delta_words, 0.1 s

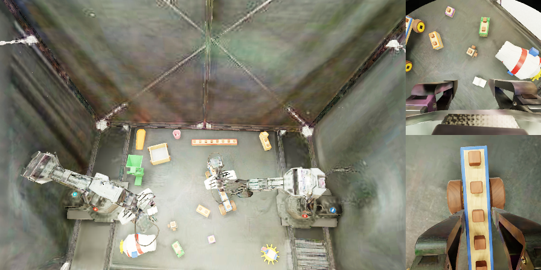R 83 1184 344, -16 88 46, 94 -2 35, 31. L -207 1016 150, 29 95 -10, -73 15 -67, 51. Camera 1244, 1 90 44, 100 -2 0

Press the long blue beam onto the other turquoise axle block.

R right 2 up 1 near 5 tipaway 0 close 31 L tipaway 0 open 1
